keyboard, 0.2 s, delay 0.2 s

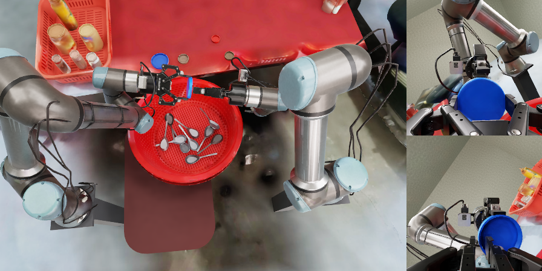R -29 847 472, -99 -10 7, -5 86 51, 19. L -58 870 496, 99 15 -5, -12 50 -86, 74. Camera 1116, -1 94 34, 100 1 0

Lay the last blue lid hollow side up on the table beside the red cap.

R> a2 w1 L> r1 x41
